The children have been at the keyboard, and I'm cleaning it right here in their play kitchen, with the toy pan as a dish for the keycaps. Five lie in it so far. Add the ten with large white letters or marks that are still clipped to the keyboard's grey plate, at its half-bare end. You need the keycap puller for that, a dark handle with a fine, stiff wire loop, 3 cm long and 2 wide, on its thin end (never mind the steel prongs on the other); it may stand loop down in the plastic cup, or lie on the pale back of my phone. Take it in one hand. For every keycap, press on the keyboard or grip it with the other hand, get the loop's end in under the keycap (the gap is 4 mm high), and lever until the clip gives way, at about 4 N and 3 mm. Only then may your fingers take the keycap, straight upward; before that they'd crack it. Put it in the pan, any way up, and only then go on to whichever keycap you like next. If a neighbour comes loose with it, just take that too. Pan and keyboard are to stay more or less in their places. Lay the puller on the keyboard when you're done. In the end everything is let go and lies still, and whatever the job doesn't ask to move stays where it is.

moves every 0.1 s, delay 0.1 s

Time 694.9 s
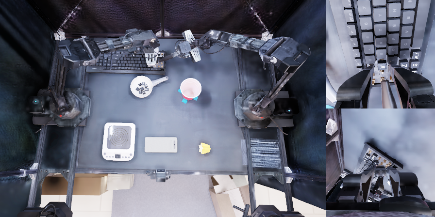C575 R513726386433574505536538415023 L483741383499600500502500600020

L500499502500499500491
L500499502500500500492
L501499502500500499492
L501499502500500499492
L502486503501500498490
L503473503502500496490
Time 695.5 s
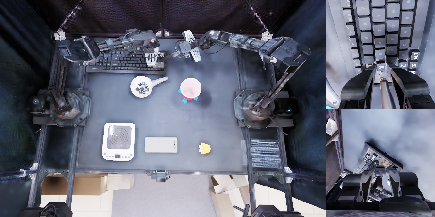C575 R513726386433574505536538415023 L483741383499600500502500600017

L503474503502500496490
L503476503502500496490
L503479504503500496495
L504480504503500496495
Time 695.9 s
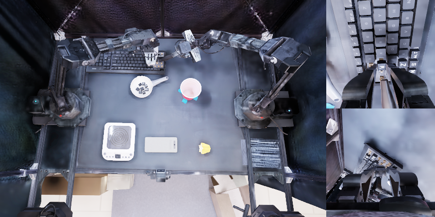C575 R513726386433574505536539415023 L483740383499600500501500600014

L503483503502500496494
L501494502
L500504500
L499505500
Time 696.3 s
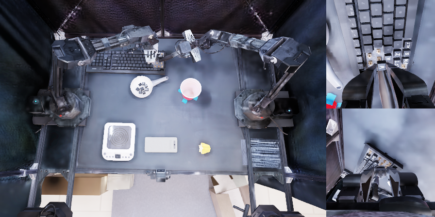C575 R513726386433574505536539415023 L484734383503600503502497600014

L499504500
L499504500
L499504500
L499504500
L499504500
L499504500
L499504500
L499502500
hold
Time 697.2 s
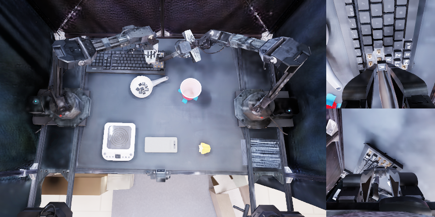C575 R513726386433574505536539415023 L484734383503600502501498600014

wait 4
L493493491500500501490
L487486482499500502490
L479481469
L475478458500501501490
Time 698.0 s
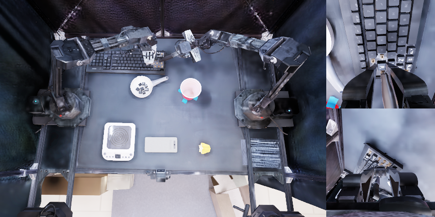C575 R513726386433574505536539415023 L481734381501600501501499600014

L471484450
L469490448500502501490
L468500449
L468507450
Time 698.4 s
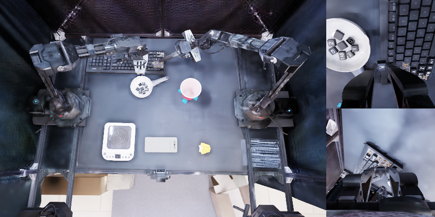C575 R513726386433574505536539415023 L469730363499600500501500600014

L474518459
L480526468
L487527480
L492525488
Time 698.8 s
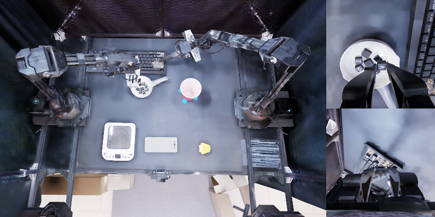C575 R513726386433574505536539415023 L462737353499600500502500600014

L496517494
L497515495
L497510495
L497507495
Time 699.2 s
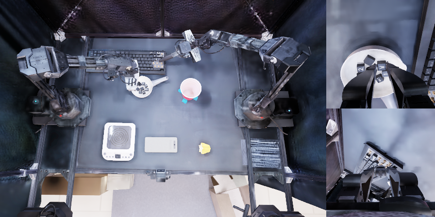C575 R513726386433574505536539415023 L461741351501600501502499600014

L497505495
L497505496
L497505495
L498503496
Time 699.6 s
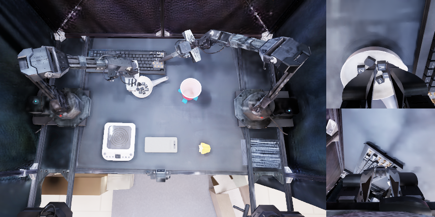C575 R513726386433574505536539415023 L461742351500600501502499600014

L499502498
hold
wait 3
R502501498492506499490 L500500500500500500514
R503502496485513499490 L500500500500500500508
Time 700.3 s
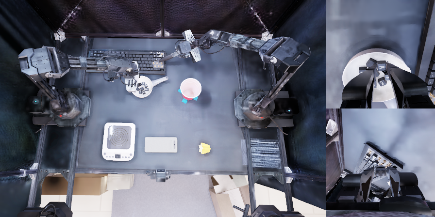C575 R514726386433574505535537414023 L461743350499600501502499600015

R503502495481517499490 L500500500500500500505
R503502496481518499490
R503501494480517499490 L501489501
R503501493480517500490 L503478502
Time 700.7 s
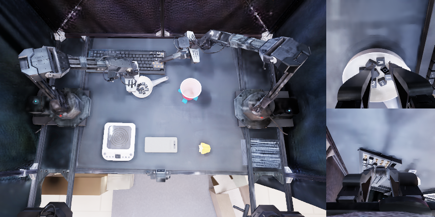C575 R514727383435576501517516403023 L461743350499600501502500600022

R502497498487510501490 L514466510
R502496501494503503490 L525457517
R502494503498499504490 L537466528501500498478
R502493504499498505490 L544480536500500498478
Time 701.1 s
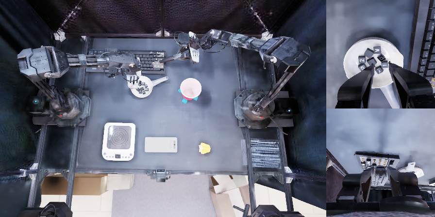C575 R515726382434575497506502400023 L465734353497600500503500600016

R502491504500499504490 L544497537500499499490
R501489504 L541507535
R507489506501502501490 L530513525
R513487509501504499490 L521516518
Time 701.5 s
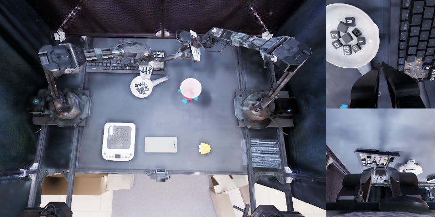C575 R515725383431573496508502400023 L478735363497600500502500600000

R519487513501506499490 L512513511
R522490513500506498490 L508508508
R523493513500506498490 L506502506
R523496514499506498490 L504500506
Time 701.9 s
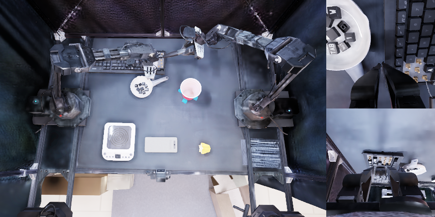C575 R521722387433574501501502400023 L482741365496600500502500600000

R519499513500504499490 L503498505
R516503511 L503496505
R511505506 L502495505
R506506502 L501495505
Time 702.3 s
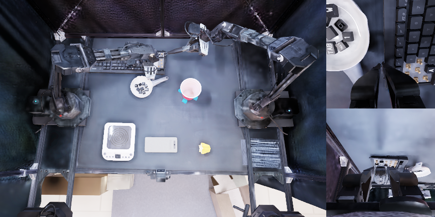C575 R526722391434575503498502400023 L482742366497600500502500600000

R503505499 L502495505
R502504499 L502495505
R502503499 L502495505
R502503500 L503495503
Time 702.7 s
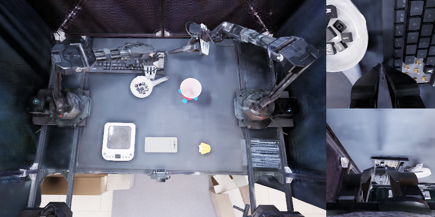C575 R527723391434575503498502400023 L482742366497600500502500600000

R502502500 L503496502
R502501500 L501497500
L501497499
L501497500
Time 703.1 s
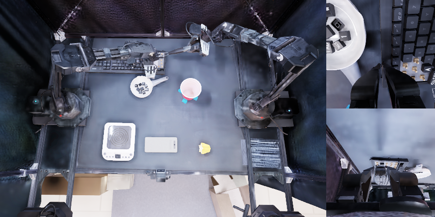C575 R527724391434575503498502400023 L482741367498600500502500600000

L500498500
L500498500
L500498500
L501497500
L501498500
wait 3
R501503500499499500490 L500502501
R501507500499498500490 L500505503
R500509500 L499508501499501502500
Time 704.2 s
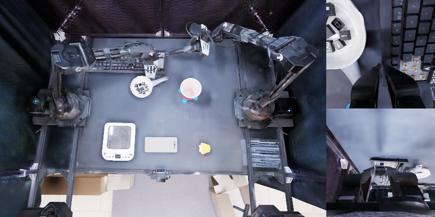C575 R528725391434575502499501400023 L483741367498600500502500600000

R497508500 L497511501
R497506500 L497511500
R496504500 L497511499
R496504499 L497511499
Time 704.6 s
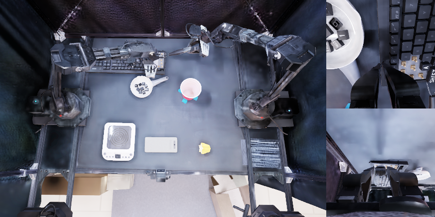C575 R527727392434575501499501400023 L483741367499600500503500600000

R497504499 L497511499
R497503500 L497511499
R497503500 L497508499
R498503499 L498504500
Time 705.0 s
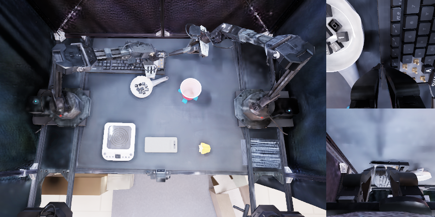C575 R527728392434575502499501400023 L482743367497600500503500600000

R498501499 L499503500
R498501498 L499503499
R498501498 L499502499
R498500498 L499502499
R498500498 L499502499
R498500498 L499502499
L499502499
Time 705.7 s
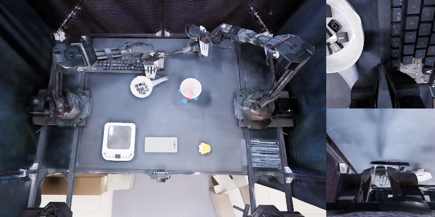C575 R527728392434575502499501400023 L482743367497600500503501600000

L499502499
L499502499
L499502499
L499502499
L499502499
L499502499
L499502499
R499500499 L499502499
R498501499 L499502499
R497500500 L499502499
R498500500 L499502499
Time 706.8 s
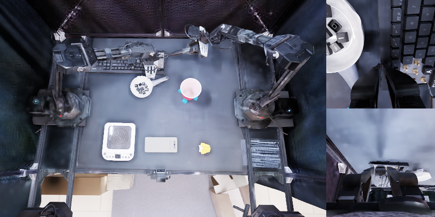C575 R526728391434575501499501400023 L482743367497600500503501600000

R498499498495505500490 L499502499
R499499497490510501490 L499502499
R499499496487512501490 L499502499
R500498496486513501490 L499502499
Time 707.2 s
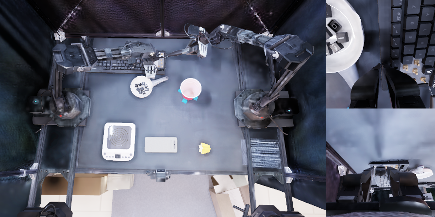C575 R526728391434575500492494400023 L482743367497600500503501600000

R500498497485514501490 L499502499
R500498496485513501490 L499502499
R501498498490508501490 L499502499
R501499500496503500490 L499502499
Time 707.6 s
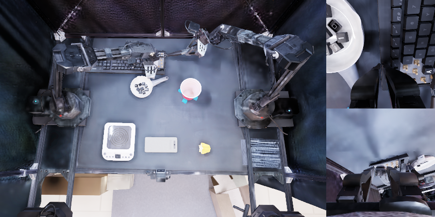C575 R525728389433574498477477405023 L482743367497600500503501600000

L499502499
R502500502 L499502499
R502500502 L499502499
R502500502 L499502499
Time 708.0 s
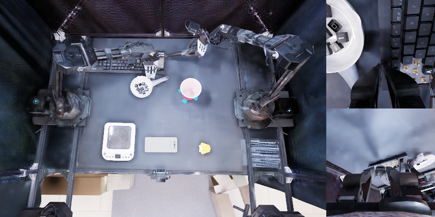C575 R525728389432574497476474406023 L482743367497600500503501600000

R501500502 L499502499
L499502499
L499502499
L499502499
L499502499
L499502499
L499502499
R501500501 L501495500501500499500
R502500501 L503488501501500498500
L505480502502500496500
L506472502503500494500
L510468512502500495524
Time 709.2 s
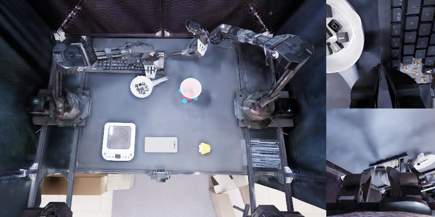C575 R525728389433574497476474406023 L483742367498600500503500600000

L512469521501500498524
L516474535500500500517
L518482543
L519488544
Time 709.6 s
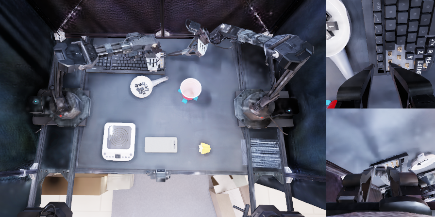C575 R526728389433574497476474407023 L487735375498600500503500600023

L519492543
L515498534
L512502525
L509503513
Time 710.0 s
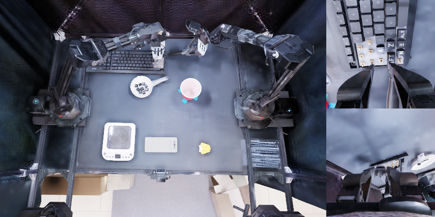C575 R526728389433574497475474407023 L491737388498600499502501600023

L506500506
L504496503
L504493502
L504492502
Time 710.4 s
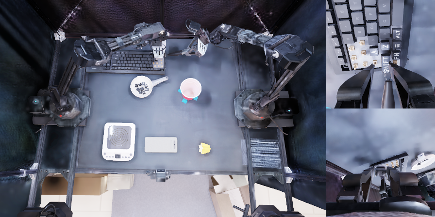C575 R526728389433574497475474407023 L492739390497600499502501600023

L503492502
L504491502
L503492501
L502493501
L502494501
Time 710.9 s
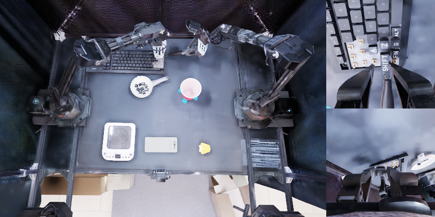C575 R526728389433574497475474407023 L493739390498600499503501600023

L502494501
L501494501
L501495500
L501496500
L501496500
L500497501
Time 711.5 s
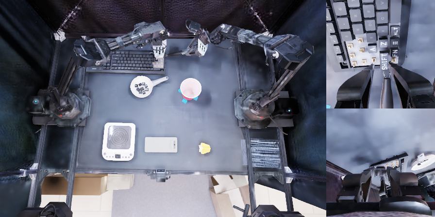C575 R526728389433574497475474407023 L493738391499600500503500600023

L500498500
hold
hold
hold
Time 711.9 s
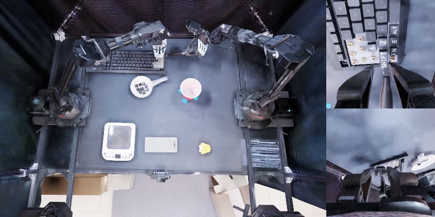C575 R526728389433574497475474407023 L493737391499600500503500600023

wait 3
L499503502
L499505504
L499508503
L499511503500500501500
L498513502
L497514501
L497514501
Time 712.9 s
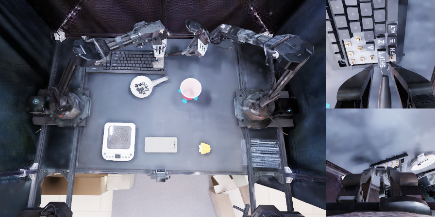C575 R526728389433574497475474407023 L494737392500600501503499600023

L497514500498499503500
L496514500498499503500
L496512500498500503500
L498510501
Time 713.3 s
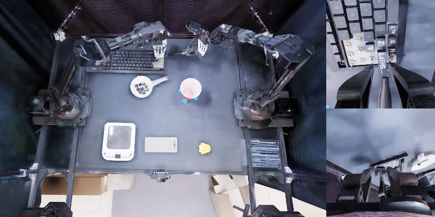C575 R526728389433574497475474407023 L493738391499600501503499600023

L498511501
L499508501
L499505501
L499502500
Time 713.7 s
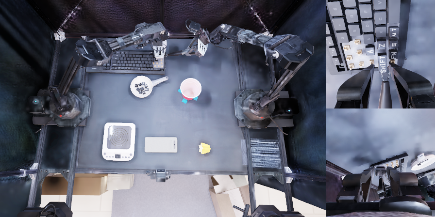C575 R526728389433574497475474407023 L493741392498600500502500600023

hold
hold
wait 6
L500500500500500500485
L500500500500500500485
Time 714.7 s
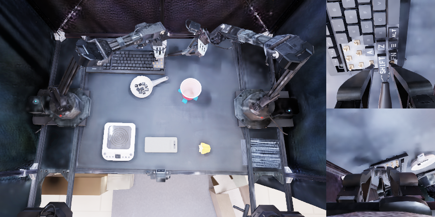C575 R526728389433574497475474407023 L493741392498600500503500600020

L500500499500500500491
L500500499500500500494
L500500499500500500494
L500500499500500500495
L502487500501500498490
L503474501502500496490
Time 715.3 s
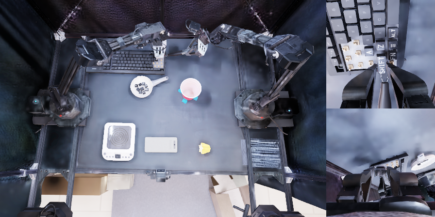C575 R526728389433574497475474407023 L493741392498600500503500600014

L502475501502500496490
L503479500502500497490
L502484501
L501489501
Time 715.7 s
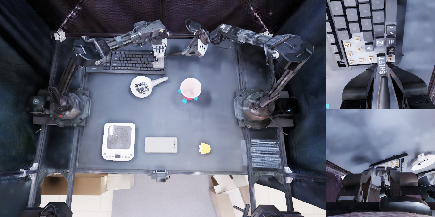C575 R526728389433574497475474407023 L493737392500600501503499600014

L502490501
L502490501
L501491501
L501494502
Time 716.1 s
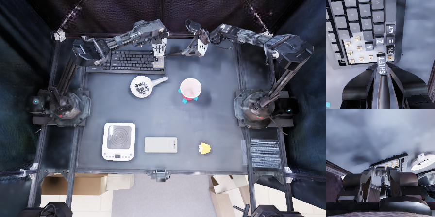C575 R526728389433574497475474407023 L493736392500600501503499600014

L501497500
hold
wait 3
L495492489
L490485478
